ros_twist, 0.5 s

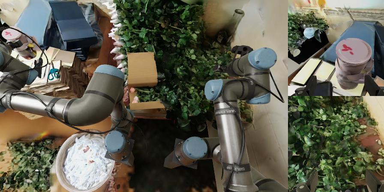R 359 -349 437, 48 -7 -87, -18 -98 -2, 87. L 395 803 528, 71 53 -46, 56 -82 -7, 88. Camera -169 49 1098, 48 3 -88, 7 -100 0

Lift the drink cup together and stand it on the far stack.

right_twist: {linear: {x: 0.000, y: 0.000, z: 0.000}, angular: {x: 0.00, y: 0.00, z: 0.00}}
right_gripper: {position: 0.088}
left_twist: {linear: {x: -0.112, y: -0.070, z: -0.012}, angular: {x: -0.23, y: 0.44, z: -0.14}}
left_gripper: {position: 0.088}
